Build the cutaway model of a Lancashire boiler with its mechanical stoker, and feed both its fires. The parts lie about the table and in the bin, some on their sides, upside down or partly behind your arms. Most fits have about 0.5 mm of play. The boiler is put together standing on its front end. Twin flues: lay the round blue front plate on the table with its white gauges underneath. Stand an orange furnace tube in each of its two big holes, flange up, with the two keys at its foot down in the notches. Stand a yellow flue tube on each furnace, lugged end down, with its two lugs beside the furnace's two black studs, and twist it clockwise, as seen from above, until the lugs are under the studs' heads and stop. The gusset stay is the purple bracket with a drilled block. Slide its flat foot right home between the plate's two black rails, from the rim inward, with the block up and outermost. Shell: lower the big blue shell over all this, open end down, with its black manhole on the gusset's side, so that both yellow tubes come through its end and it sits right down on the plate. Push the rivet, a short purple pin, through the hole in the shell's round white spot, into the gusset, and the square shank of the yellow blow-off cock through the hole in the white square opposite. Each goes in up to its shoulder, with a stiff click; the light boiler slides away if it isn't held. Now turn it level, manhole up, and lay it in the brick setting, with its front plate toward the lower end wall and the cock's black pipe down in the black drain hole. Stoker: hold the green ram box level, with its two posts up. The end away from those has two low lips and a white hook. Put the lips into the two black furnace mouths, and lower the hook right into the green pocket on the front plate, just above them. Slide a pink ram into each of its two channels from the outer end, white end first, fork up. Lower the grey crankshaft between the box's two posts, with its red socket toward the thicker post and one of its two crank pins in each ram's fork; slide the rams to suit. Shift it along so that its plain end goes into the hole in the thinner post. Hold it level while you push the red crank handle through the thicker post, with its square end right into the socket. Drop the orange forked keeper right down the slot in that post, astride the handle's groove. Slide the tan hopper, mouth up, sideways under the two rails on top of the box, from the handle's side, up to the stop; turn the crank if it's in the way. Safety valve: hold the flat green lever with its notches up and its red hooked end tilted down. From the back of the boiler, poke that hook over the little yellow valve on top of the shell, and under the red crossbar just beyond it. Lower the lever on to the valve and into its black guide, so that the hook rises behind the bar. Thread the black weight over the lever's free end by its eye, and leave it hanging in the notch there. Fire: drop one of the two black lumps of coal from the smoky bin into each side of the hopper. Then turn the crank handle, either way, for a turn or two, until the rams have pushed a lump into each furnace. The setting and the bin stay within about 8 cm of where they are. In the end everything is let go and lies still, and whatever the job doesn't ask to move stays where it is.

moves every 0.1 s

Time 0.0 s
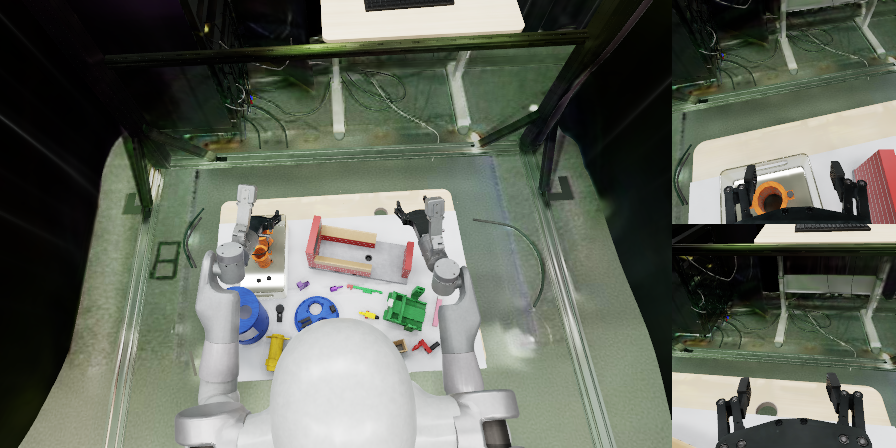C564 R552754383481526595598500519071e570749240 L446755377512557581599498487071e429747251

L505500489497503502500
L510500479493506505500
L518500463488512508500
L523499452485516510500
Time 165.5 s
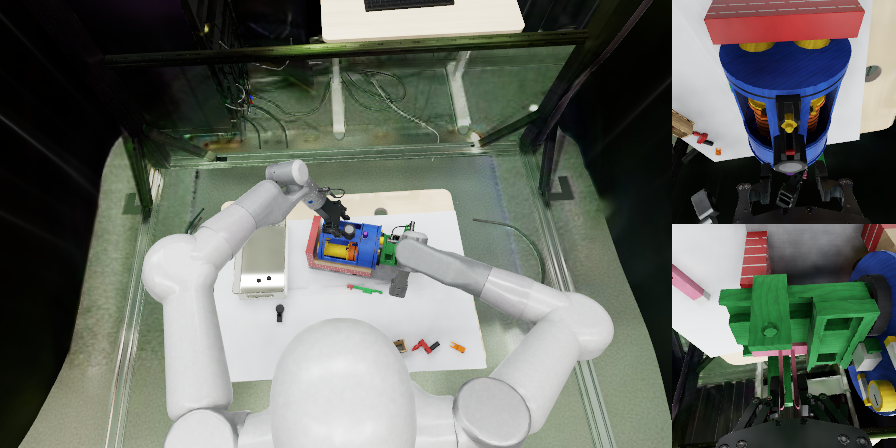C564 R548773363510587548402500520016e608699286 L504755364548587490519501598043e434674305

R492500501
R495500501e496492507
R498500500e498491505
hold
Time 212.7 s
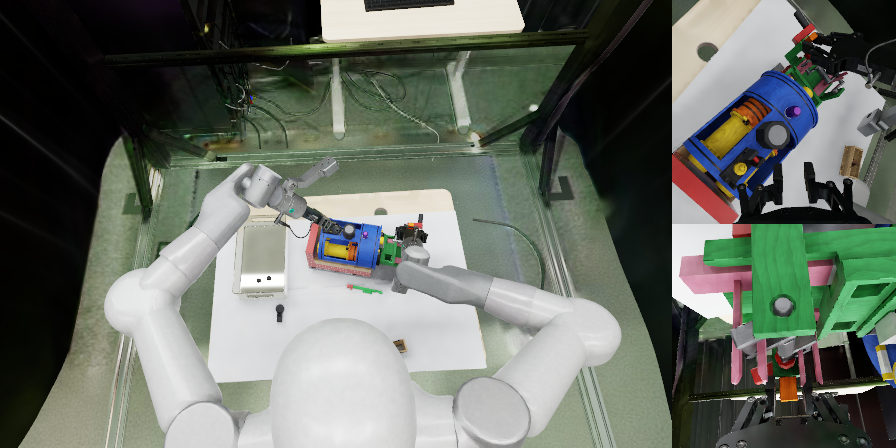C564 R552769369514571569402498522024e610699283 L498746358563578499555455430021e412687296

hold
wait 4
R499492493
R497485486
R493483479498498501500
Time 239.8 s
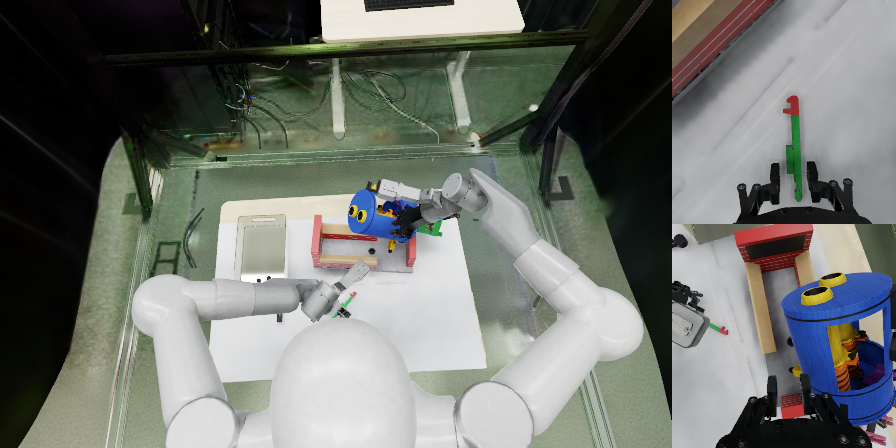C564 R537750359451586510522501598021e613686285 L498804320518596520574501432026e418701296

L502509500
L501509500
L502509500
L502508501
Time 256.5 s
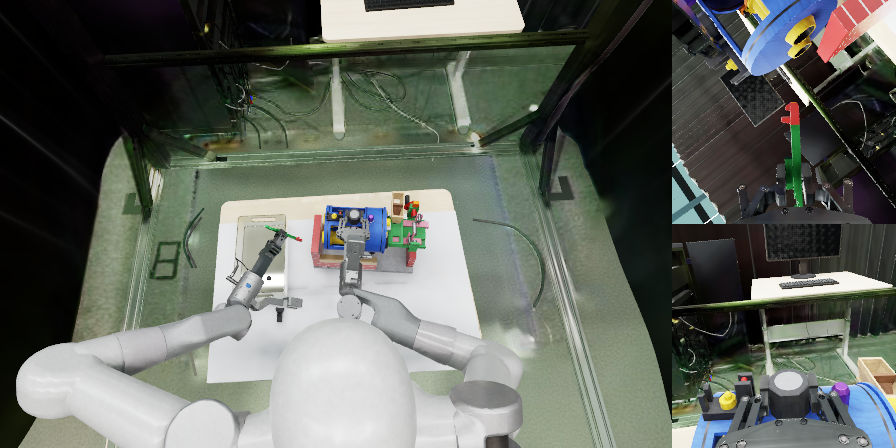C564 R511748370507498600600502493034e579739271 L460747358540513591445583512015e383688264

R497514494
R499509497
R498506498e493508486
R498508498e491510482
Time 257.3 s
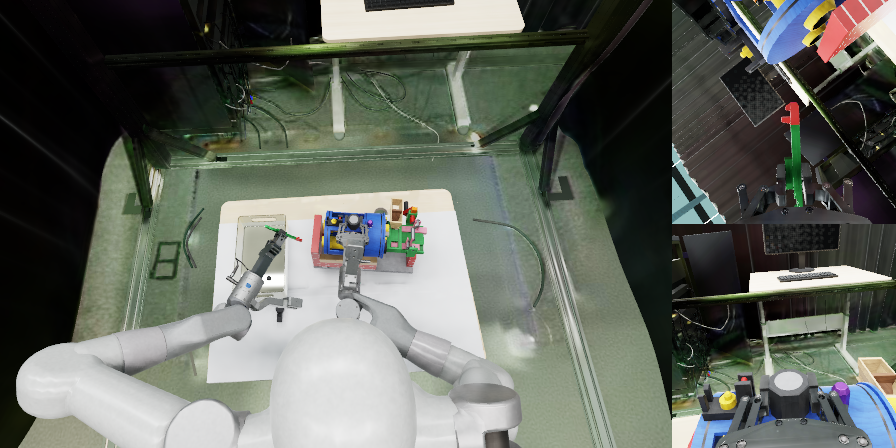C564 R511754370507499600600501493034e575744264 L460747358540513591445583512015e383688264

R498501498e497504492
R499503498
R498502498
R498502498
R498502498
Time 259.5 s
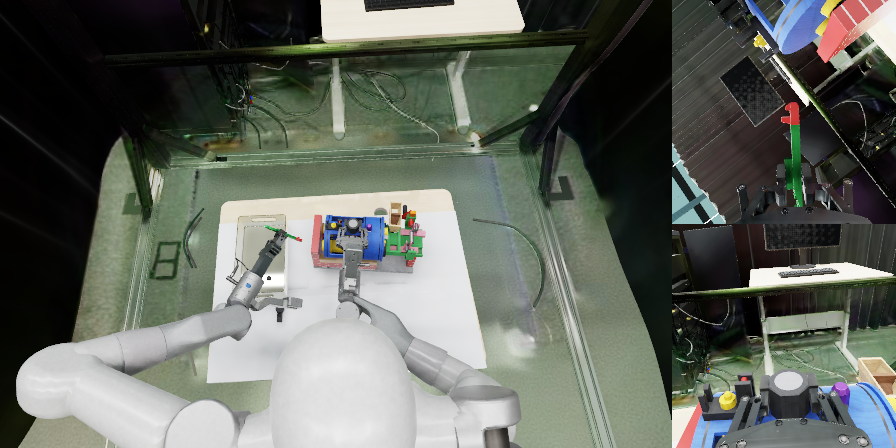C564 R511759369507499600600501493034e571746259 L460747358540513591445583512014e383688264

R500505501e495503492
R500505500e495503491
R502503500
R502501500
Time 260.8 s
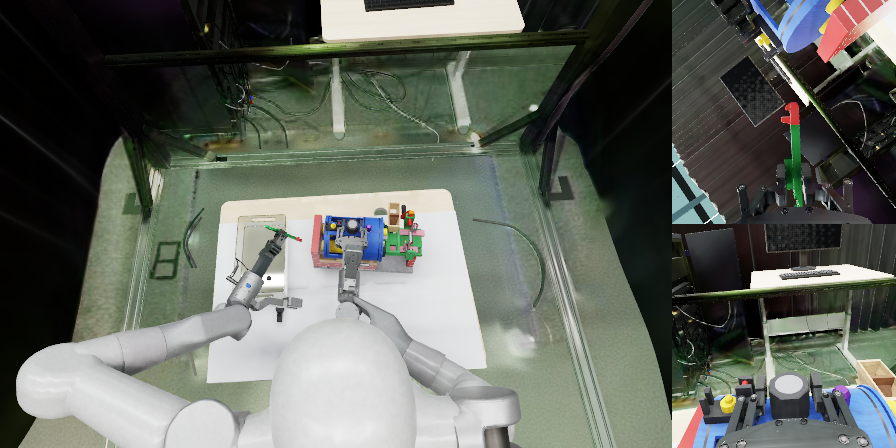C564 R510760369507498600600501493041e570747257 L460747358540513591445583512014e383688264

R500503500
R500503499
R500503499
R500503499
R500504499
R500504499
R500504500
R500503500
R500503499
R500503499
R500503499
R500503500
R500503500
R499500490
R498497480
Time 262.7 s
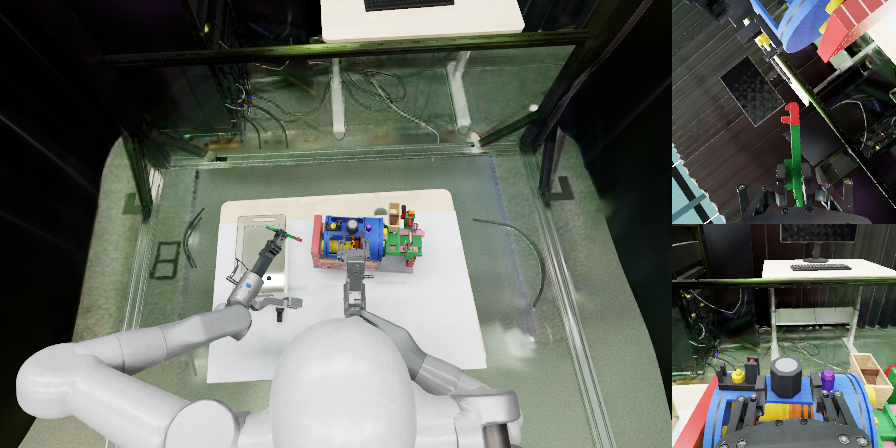C564 R512757358497507600600494503041e581745250 L460747358540513591445583512014e383688264

R525503484484483488500
R526501485484481487500
R526499489484480486500
R526499493484480486500
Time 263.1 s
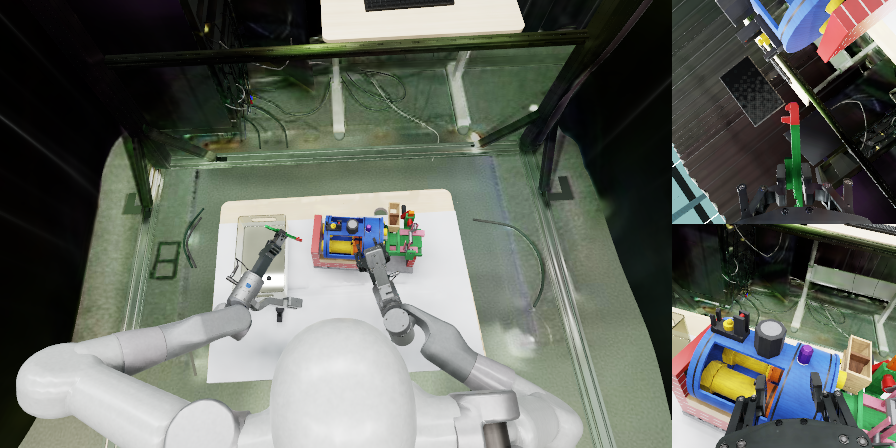C564 R521760352473534590592481534041e604732248 L460747358540513591445583512014e383688264

R525497500485480486500
R524497503485480485500
R524496508485481485500
R523496511484481485500
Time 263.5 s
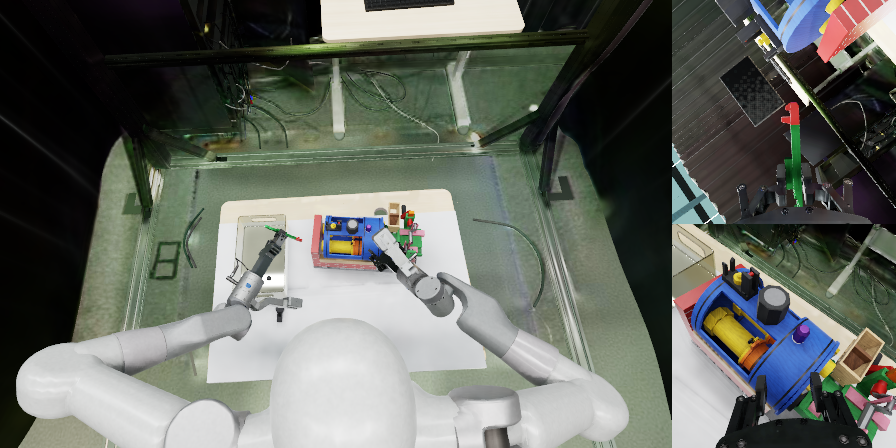C564 R528760352458561567572477565041e617716256 L460747358540513591445583512014e383688264

R523497516485481485500
R522498518485481486500
R520500521485482486500
R519501524486484487500
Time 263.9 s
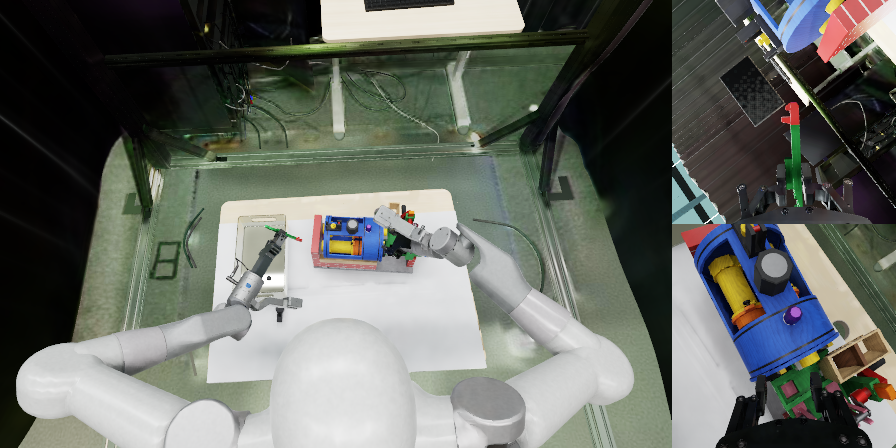C564 R536762357458582538546483587041e616704271 L460747358540513591445583512014e383688264

R514502525487484488500
R513504525487484488500
R511504526487485489500
R510505527487485489500
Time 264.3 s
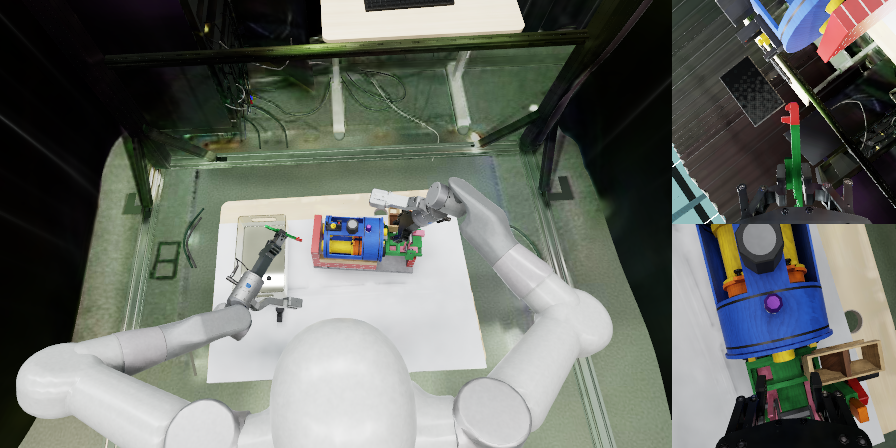C564 R541765365466593511521496598041e606696289 L460747358540513591445583512014e383688264

R508505523490488491500
R507504519492491492500
R505503510495495496500e480487517
R501500504e493491507
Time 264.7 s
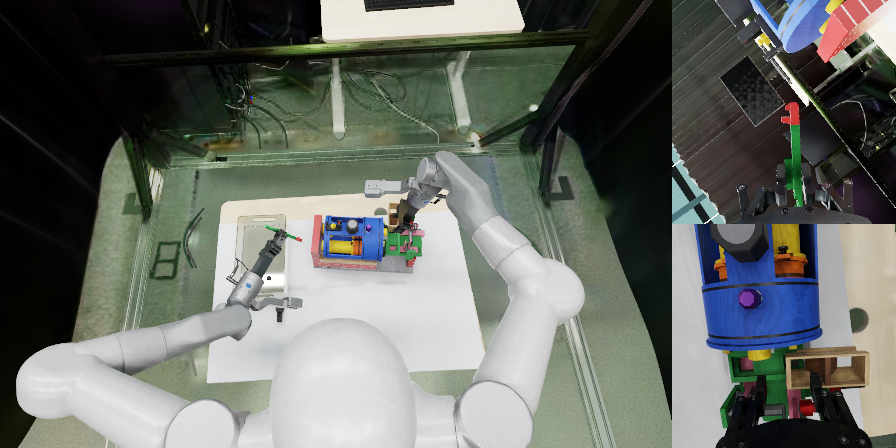C564 R542766371473596499509504599041e594691300 L460747358540513591445583512014e383688264

R503500501
hold
hold
R500505500500501499480
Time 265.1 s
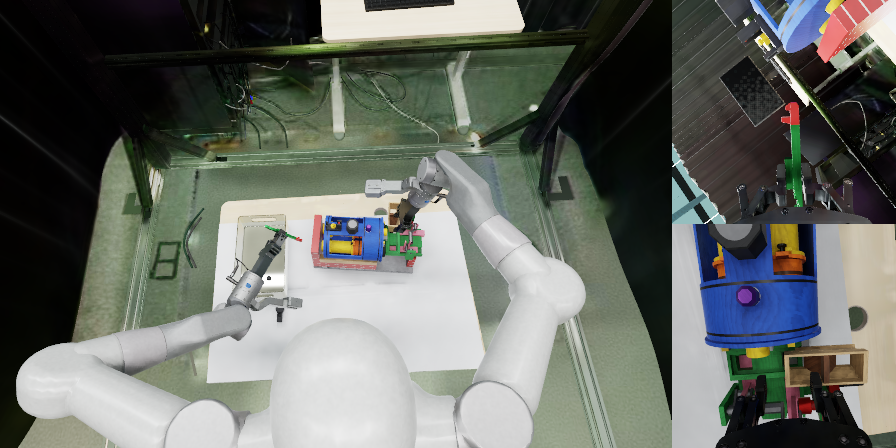C564 R543766371473596499510504599038e594690300 L460747358540513591445583512014e383688264

R498509500500501500480
R496513499500500500486
R496513498
R496510499e497494503
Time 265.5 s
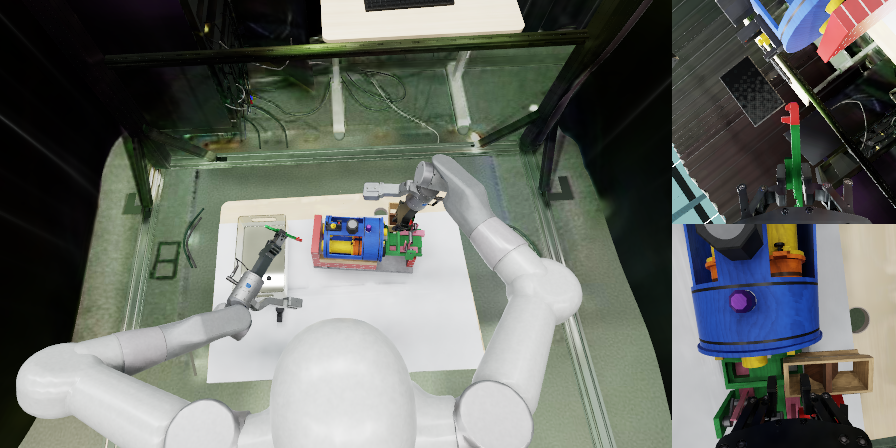C564 R541770371473596499510504599021e594692300 L460747358540513591445583512014e383688264

R498507499e497491503
R501505501
R499506500
R498507499
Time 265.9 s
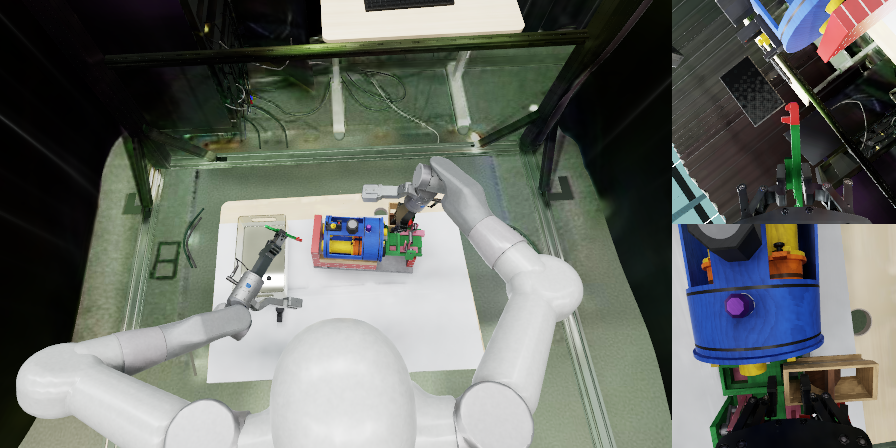C564 R541772371474596500510503599021e593690301 L460747358540513591445583512015e383688264

R498509499
R498506499e496496503
R498504499e497494503
hold
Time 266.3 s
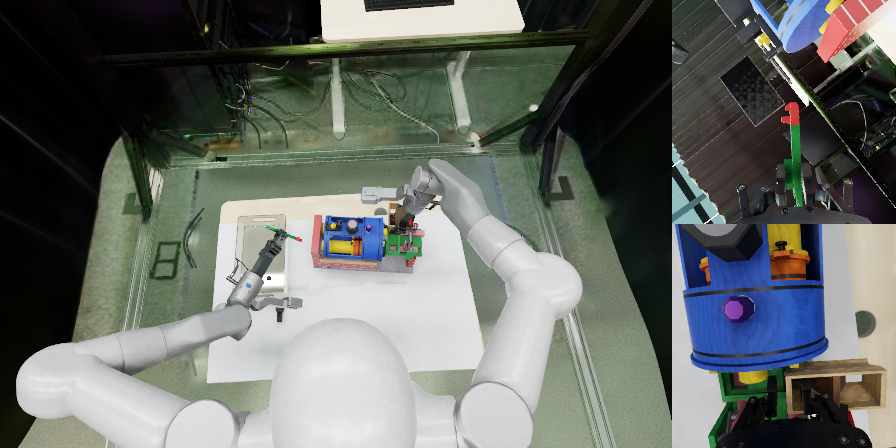C564 R541774371474596499510504599021e592689301 L460747358540513591445583512015e383688264

hold
hold
hold
R500500500500500500479
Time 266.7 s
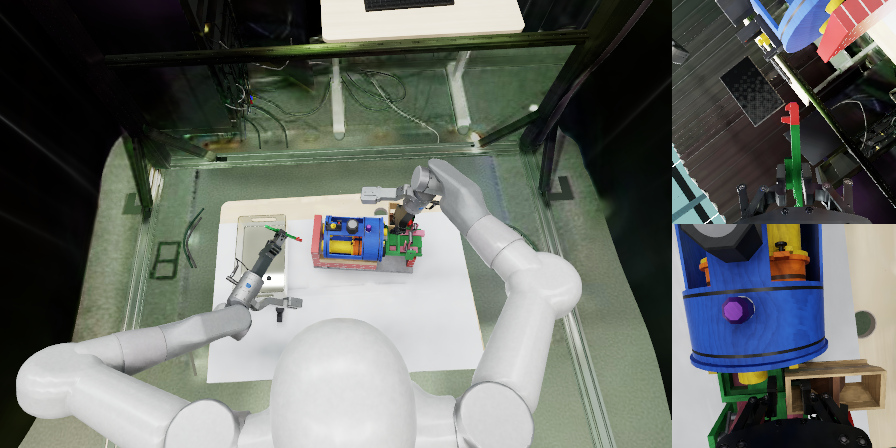C564 R540774371474596499510504599016e592689301 L460747358540513591445583512015e383688264

R500500500500500500479
R500500500500500500488
hold
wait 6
R500500499501498500496
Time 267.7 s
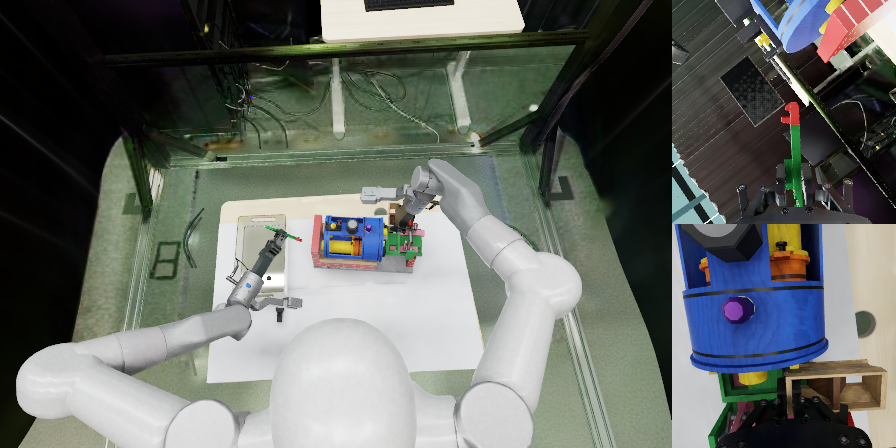C564 R540774371474596499510503599004e592689301 L460747358540513591445583512015e383688264

R500500498502497500497
R500501496502497500496
R500501494
R499500490
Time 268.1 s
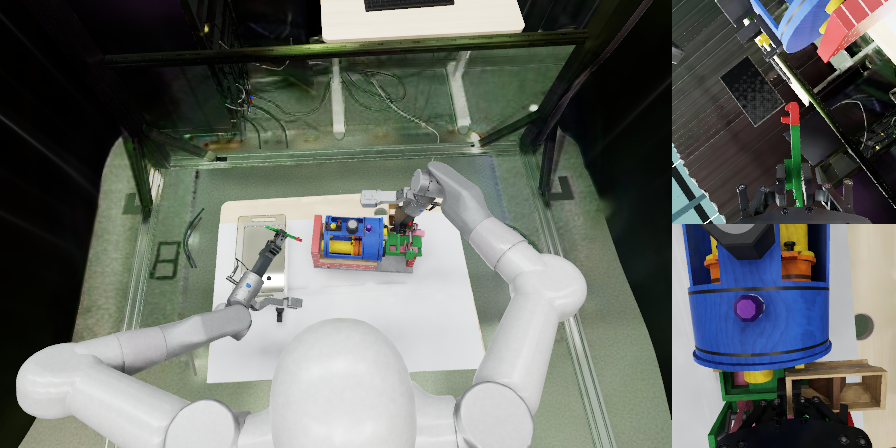C564 R540774370474597501507501600004e594689300 L460747358540513591445583512015e383688264

R499500486
R499500483e512493493
R498500482e512493493
R499500482
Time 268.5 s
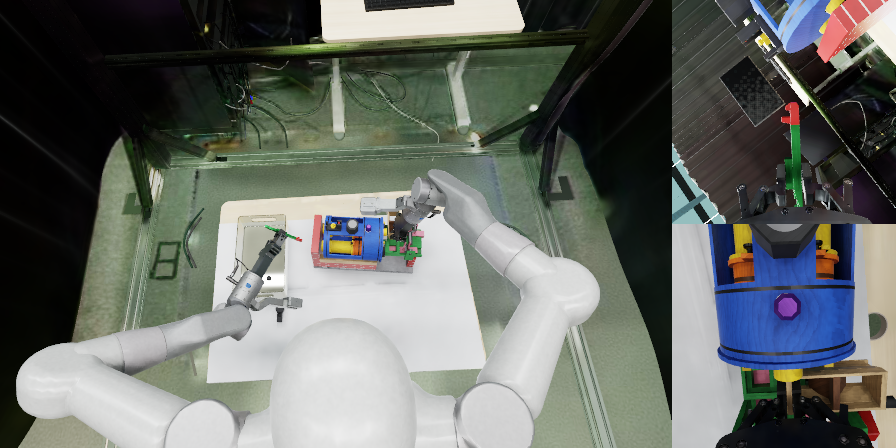C564 R540774364474597501507501600004e598687298 L460747358540513591445583512015e383688264

R499500483
R499500487
R499500489
R499500489
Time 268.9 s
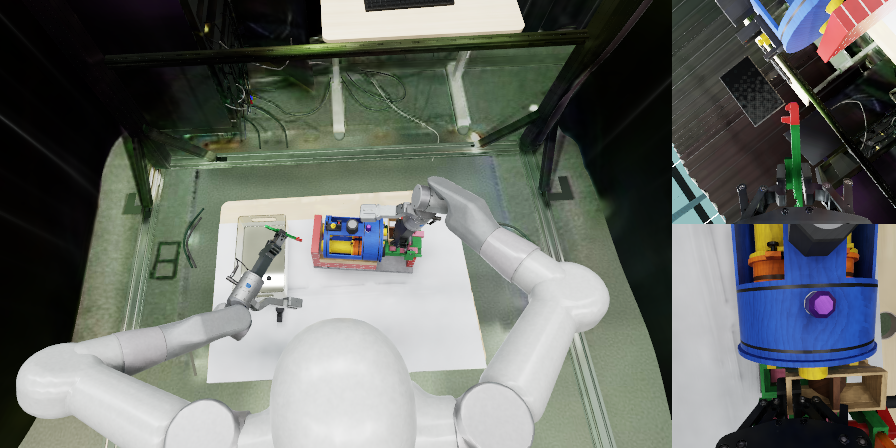C564 R540774359474597501506501600004e601687296 L460747358540513591445583512015e383688264

R500500490
R500500491
R500500494
R499500494
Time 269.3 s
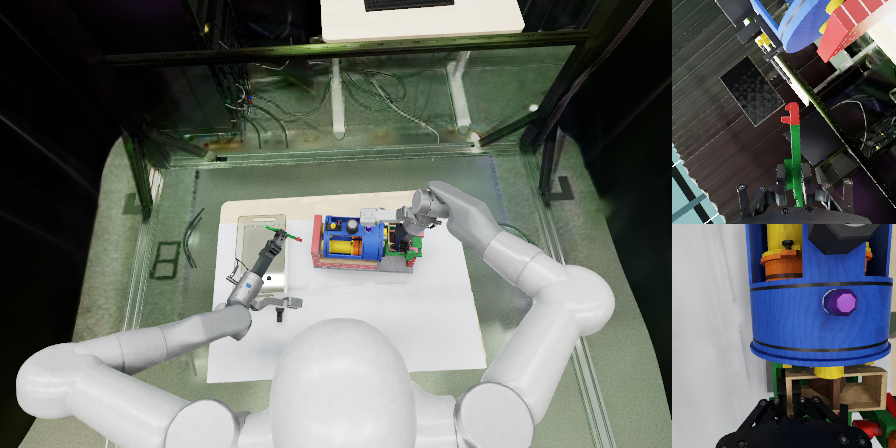C564 R540774357474597501506501600004e603687294 L460747358540513591445583512014e383688264

R499500492
R499500493
R500500496
R500500498
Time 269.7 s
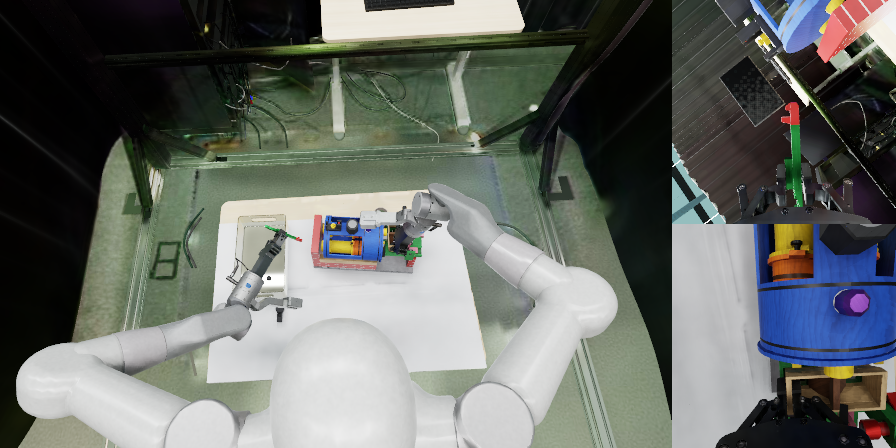C564 R539774355474597501506501600004e604687294 L460747358540513591445583512014e383688264

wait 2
R499500496
R499500494
R499500495
R499500496
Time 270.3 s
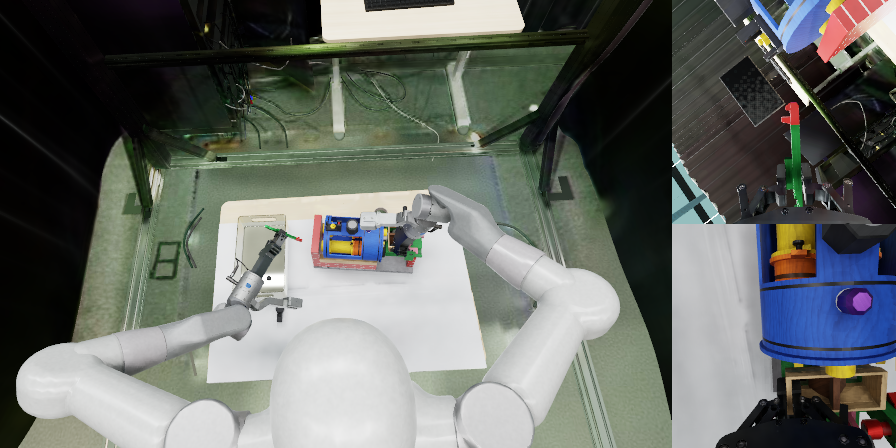C564 R539774354474597502507500600004e605687293 L460747358540513591445583512014e383688264

R499501497
R499501497
R499501497
R499501497
R499501497
R499501497
R499501497
R499500498
R499500498
R499500498
R499500498
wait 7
R500500499500500501514
R500500500500500501509
R500500501500500500506
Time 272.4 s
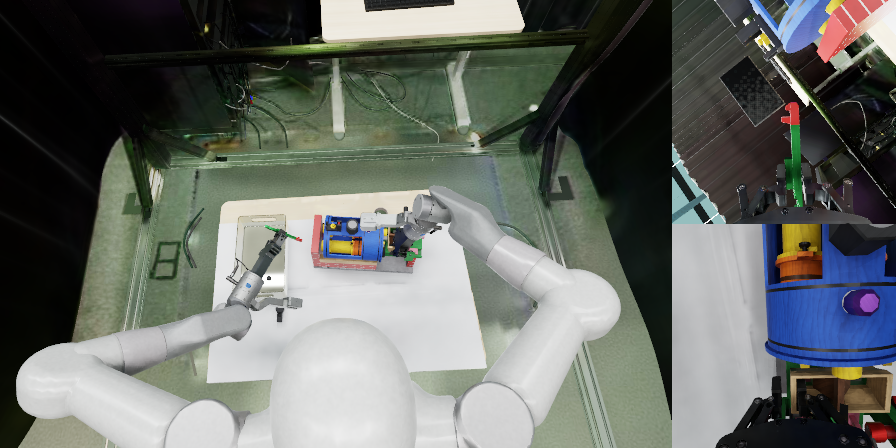C564 R539774353473596500507502600013e605687293 L460747358540513591445583512014e383688264

R501500503
R501500504
R501500504
R501499504
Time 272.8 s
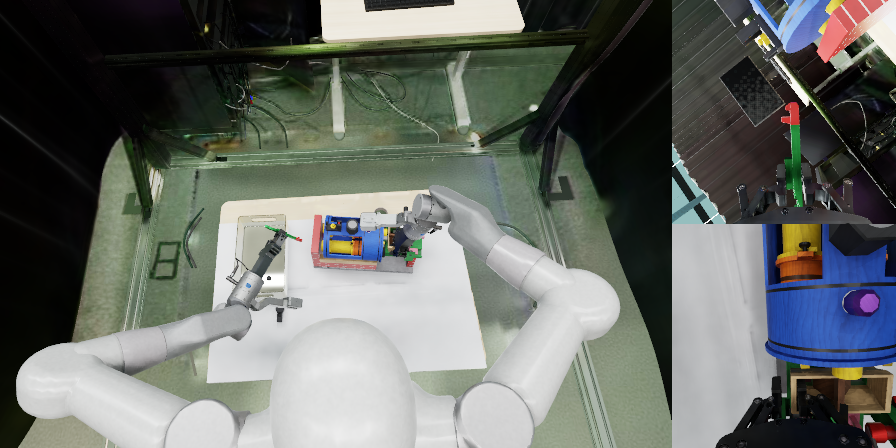C564 R539774353473596500507502600013e605687293 L460747358540513591445583512014e383688264

R501499503
R501499503
R501500504
R501500504
R501499504
R501499504
R501500503
R501500503
R501499504
R501499504
R504490503 L508498505500499500490
R506480503 L517496511500497500490
R505473506502501504500 L533492519500495500490
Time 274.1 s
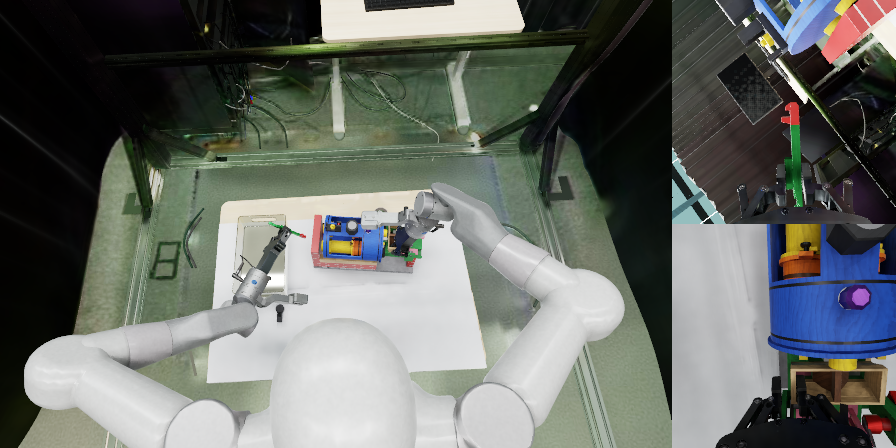C564 R539770352472596499507503600013e606685292 L463746361536514592444582509015e386689269

R502472509503501509500 L542490524500494500490
R497473514504502518500 L543492521501496499490
R493475517505502525500 L537495518501497499490e528515528
R494479519505503528500 L525506509e519517516
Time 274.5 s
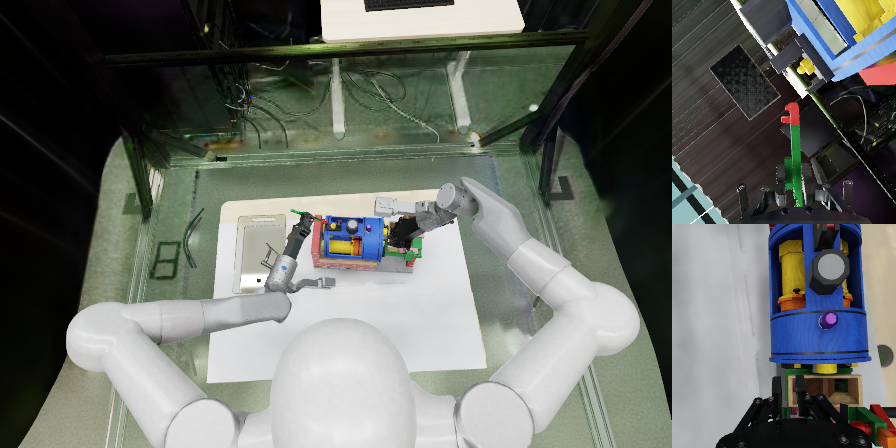C564 R535759355445583501506502600013e611686286 L478744369530513594444583506015e396693282

R493480519504503528500 L518512502
R496485516503503521500 L507511500
R499490513502503515500 L504503500
R502495509502502507500
